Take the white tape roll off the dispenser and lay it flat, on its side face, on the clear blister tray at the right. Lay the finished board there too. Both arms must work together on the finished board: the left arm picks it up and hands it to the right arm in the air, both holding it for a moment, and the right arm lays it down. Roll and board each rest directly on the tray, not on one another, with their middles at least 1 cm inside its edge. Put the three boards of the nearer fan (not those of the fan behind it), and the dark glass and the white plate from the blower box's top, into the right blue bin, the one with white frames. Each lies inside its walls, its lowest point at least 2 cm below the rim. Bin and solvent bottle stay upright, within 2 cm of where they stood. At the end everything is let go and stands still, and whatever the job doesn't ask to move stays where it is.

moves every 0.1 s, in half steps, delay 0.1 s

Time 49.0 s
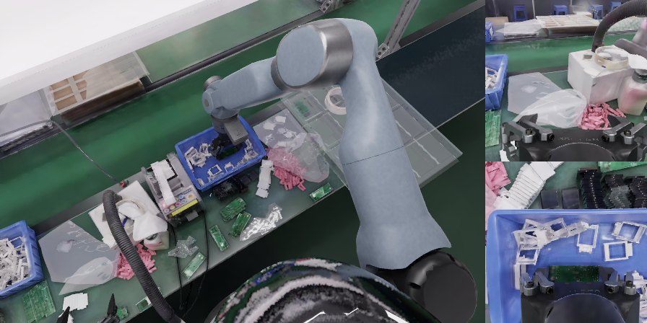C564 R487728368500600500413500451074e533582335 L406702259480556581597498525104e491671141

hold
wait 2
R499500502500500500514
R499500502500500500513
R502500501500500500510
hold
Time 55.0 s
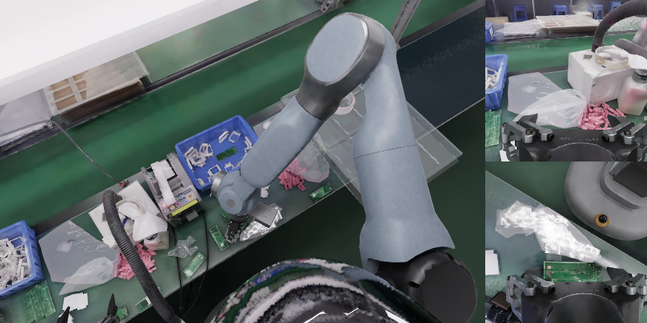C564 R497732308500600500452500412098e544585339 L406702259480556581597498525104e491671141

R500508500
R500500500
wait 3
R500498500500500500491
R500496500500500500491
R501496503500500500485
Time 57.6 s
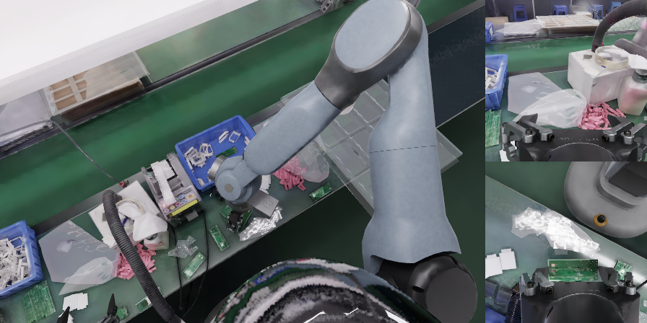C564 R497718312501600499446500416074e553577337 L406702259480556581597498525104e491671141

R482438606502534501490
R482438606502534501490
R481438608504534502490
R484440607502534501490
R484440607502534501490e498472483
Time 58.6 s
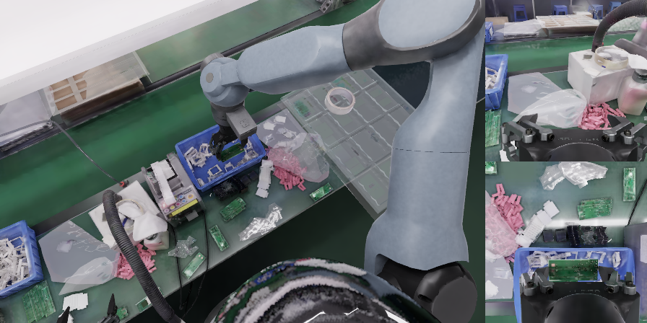C564 R491693352500600500413499450074e561566331 L406702259480556581597498525104e491671141

hold
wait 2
R495518513e486508506
R485566544500504500490e452534522
R479622577e418568535
R483652591e402594538
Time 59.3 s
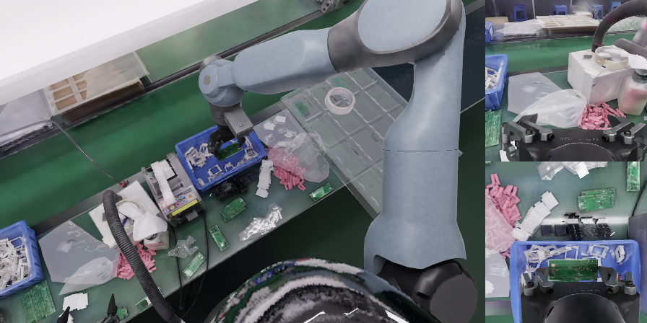C564 R488703357499600499413499451074e555570333 L406702259480556581597498525104e491671141

R486644581501500498490e411596530
R492596553e441570516
R496538525e477530506
R497506510
R498500504
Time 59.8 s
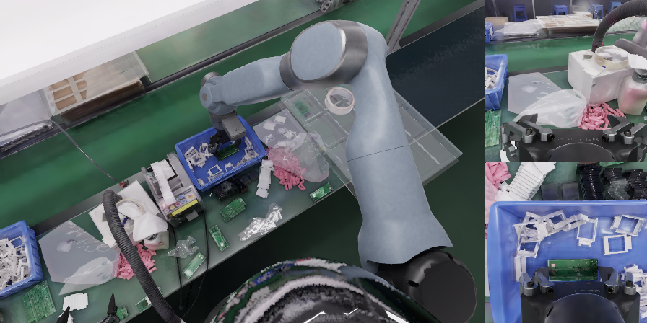C564 R486727370500600499413500451074e539586338 L406702259480556581597498525104e491671141

hold
hold
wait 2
R500500500502498501514
R500500500502498501512
R499498497500500500510
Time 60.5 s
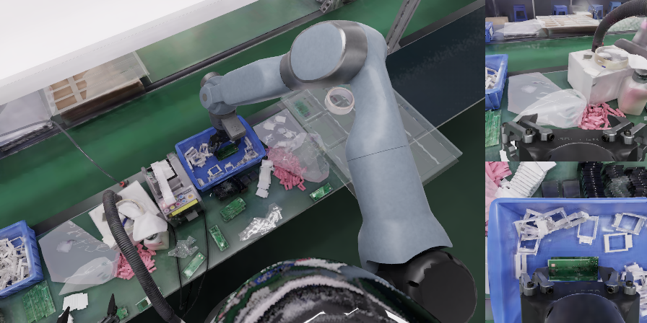C564 R486727371500600500413500450078e539586338 L406702259480556581597498525104e491671141

hold
hold
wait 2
R502476496
R506452494
R507426479498504499500
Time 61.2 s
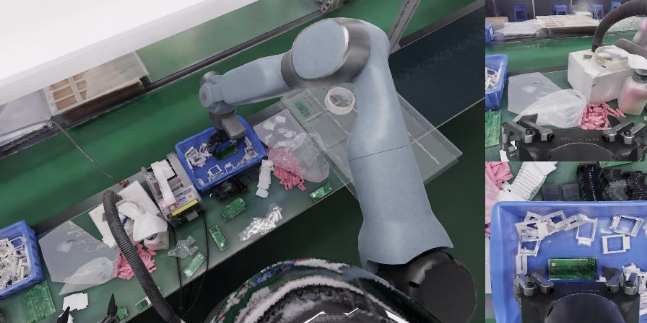C564 R486724370500600500413500450085e541583337 L406702259480556581597498525104e491671141

R511414463496508500500
R511422445493518501491e541442479
R514440435489530499491e539454482
R510450422487532500488
R508450421488532501493
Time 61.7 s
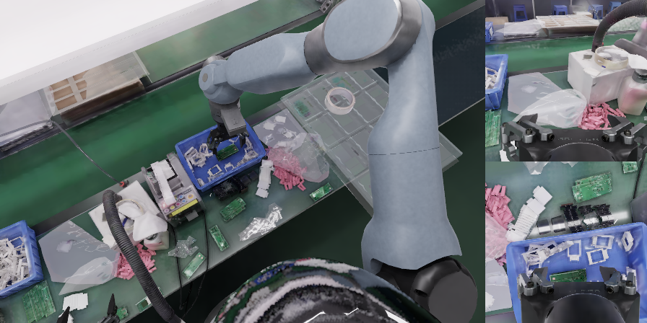C564 R488705358500600494406498467077e549570332 L406702259480556581597498525104e491671141

R513452421489534499490
R517454421488534498493
R515454422488532498489e545470479
R515454422488532498493e550472479
R510452417486532501490
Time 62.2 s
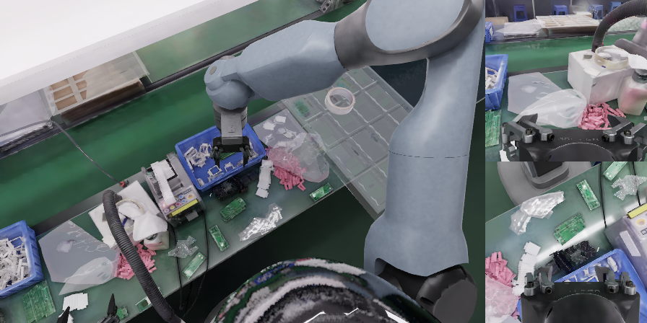C564 R491693338497599484400497499063e557559326 L406702259480556581597498525104e491671141

R511450420488534501493
R513452421489534499490
R514454419488532498493
R514452419487532500489
R513452421488532501492
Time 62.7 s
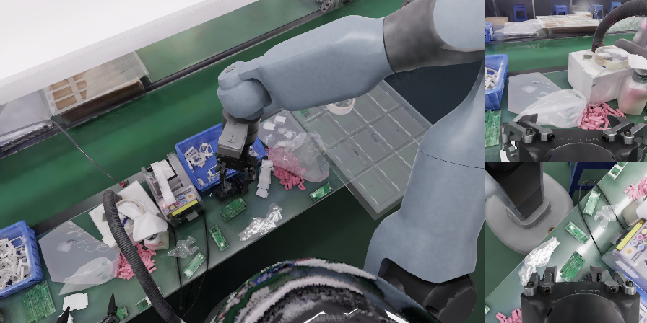C564 R493680318490596474405499531049e568551318 L406702259480556581597498525104e491671141

R510472451494518499495
R507494483
hold
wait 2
L505504498497508501500
L510510498495516502500
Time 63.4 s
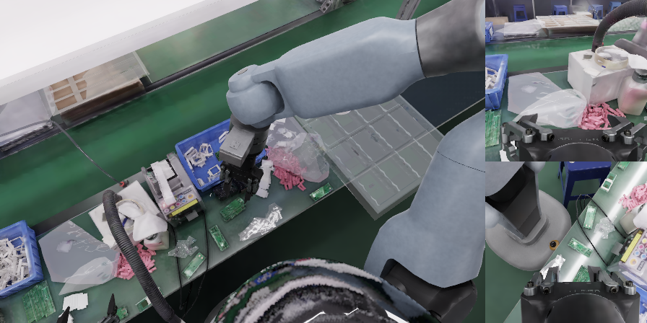C564 R494675310487595472409500541043e574549314 L407702259481556581597498524104e490670140

L513518493489524503490e427460450
L516522491486530504490e409450445
L522528489484532505486
L521526491486532504491
L520524492486534504489
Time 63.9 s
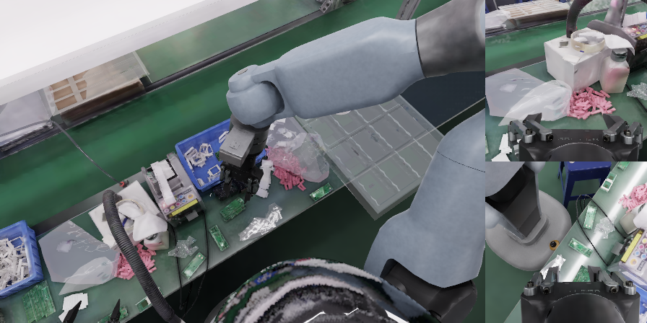C564 R495675310487595472409500541043e574549314 L411706258499563577600503500091e472662131

L516526491486534504492
L518524492486532504489e414460488
L519526490486532504492e413458492
L521524491486534504489
L519526490485532503492
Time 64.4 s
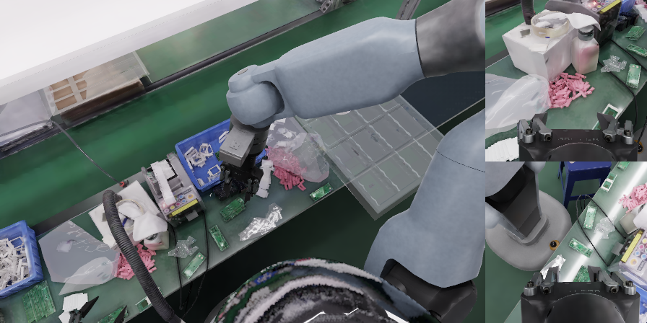C564 R495675310487595472409500541043e574549314 L417711256518572567595505468075e450654129

L518524492486532504489
L517522493486532504492
L517522493486532504488
L517522493488534505492
L517522493488530505489
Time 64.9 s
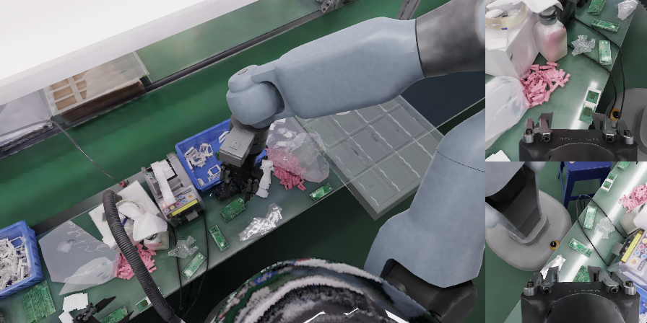C564 R495675310487595472409500541043e574549314 L422717254533580549581503441058e430647133

L513518493489524503492
L512512495492520502495
L504508497495512502500
L504506497496510503493
L506508497496512503493
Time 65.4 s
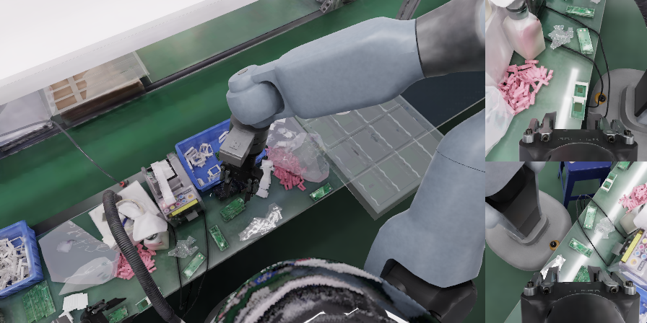C564 R495675310488595472409500541043e574549314 L425721253539585537569500428048e417641139

L508508498495514502495
L506510497495514502500
L506508497495514502500
L504506497497508501500
hold
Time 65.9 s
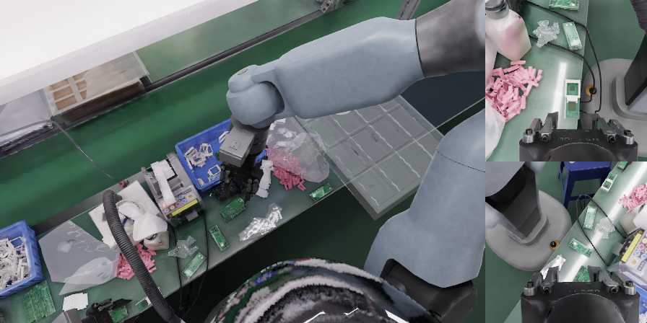C564 R495675310488595472409500541043e574549314 L427723252541587528560498420043e410637143

Le495492502
Le495492502
hold
hold
hold
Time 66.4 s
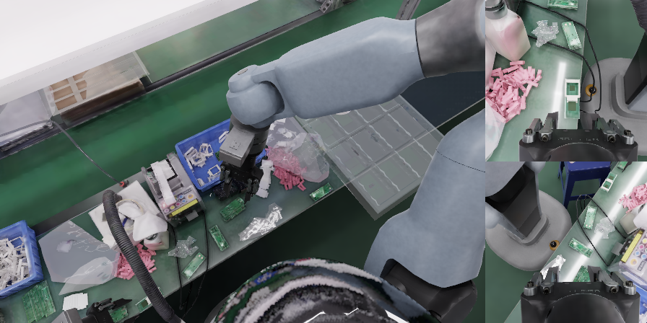C564 R495675310488595472409500541043e574549314 L427723252541587528560498420043e409635144

L504502502
L505506503
L507510504
L507510504
L505508503
L507508504
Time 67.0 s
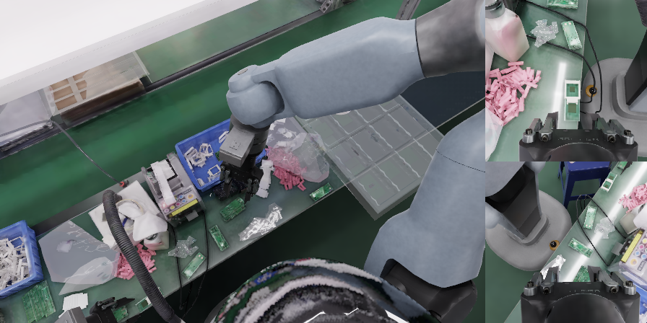C564 R495675310488595472409500541043e574549314 L428725252541587528559498420043e408635145

L507508504
L507510504
L507508504
L505508503
L502508501
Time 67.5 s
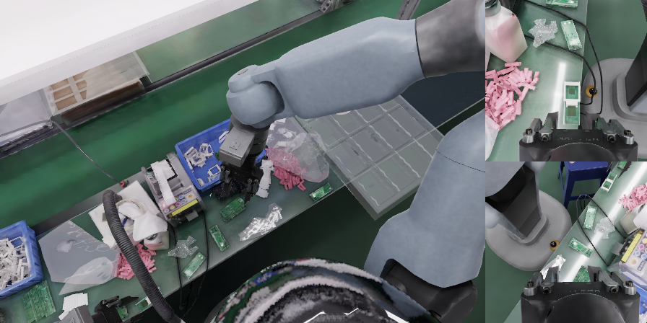C564 R495675310488595472409500541043e574549314 L430727253541587528559498420043e407634146

L500506500
L500506500
L500506500
L500506500
L499506502
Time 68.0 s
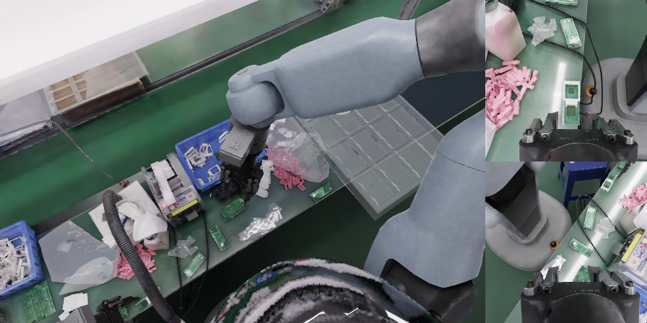C564 R495675310488595472409500541043e574549314 L430729253541587528560498420043e406634147

L499506502
L498508499
L500500500
L500500500
hold
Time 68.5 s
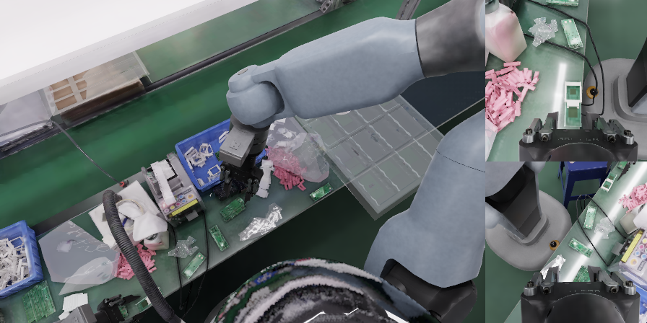C564 R495675310488595472409500541043e574549314 L430729254541586529559498420043e406634147

hold
L500502500500500500460
L500502500500500500460
L501502498500500500470
L499500497500500500476
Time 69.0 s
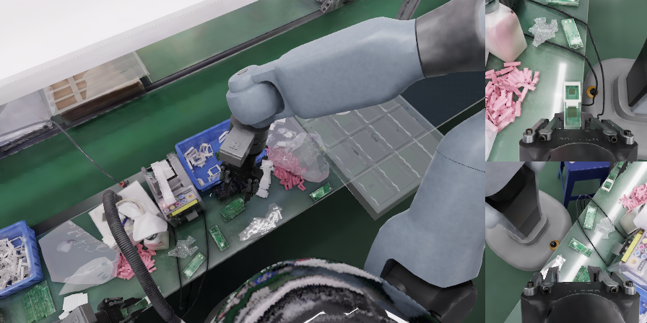C564 R495675310488595472409500541043e574549314 L430729254541586528559498420025e405634147

L501500498500500500476
L500500500500500500476
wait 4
L502484501
L504466502
L524454519502506501490
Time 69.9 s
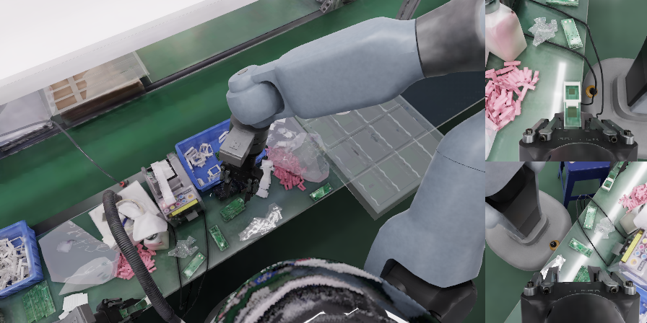C564 R495675310488595472409500541043e574549314 L430727254541587528560498420025e405633148

L541450533504512502490
L549450540505516503490
L552454539504516502490
L531472523502510501490
L504488509
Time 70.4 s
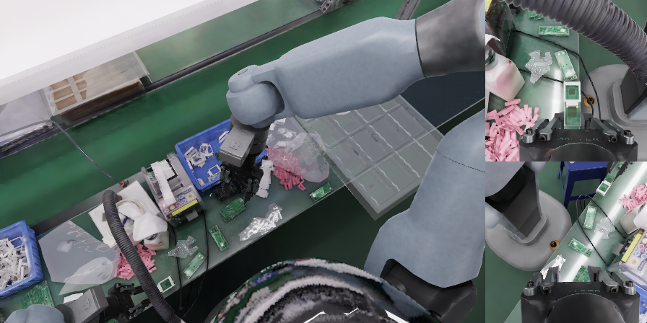C564 R495675310488595472409500541043e574549314 L440716261543587526552500414025e397625155

hold
hold
hold
hold
R493502496499502502500e499502502
R474510489497504505500e488506510
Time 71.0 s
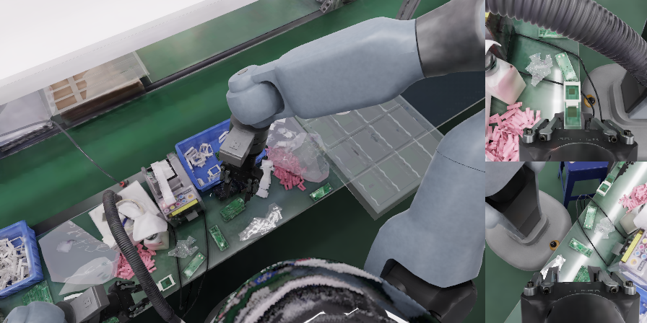C564 R494675310487595472409500542043e573549314 L440716262543587525551500414025e396624157

R450518475495510509500e474510518
R429526464494514511500e461516527
R416536453492518511500e449524532
R407544446491522513500e439532538
R407548441489524512500e435540540
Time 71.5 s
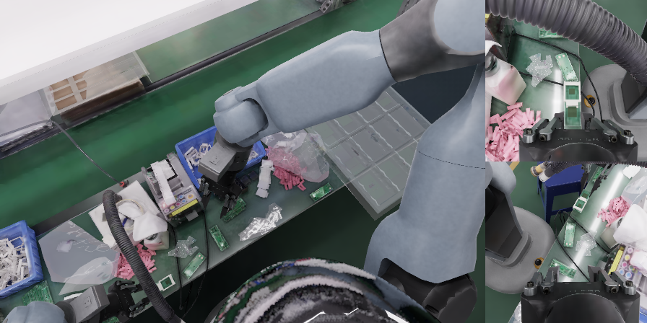C564 R477682302474592470416494554043e565553320 L440716262543587526551500414025e396624157

R412552435491526509500e430548542
R421556435493528505500e428556541
R433558430492526502500e427562538
R448560431494526499500e429568535
R462558432495524497500e434570530
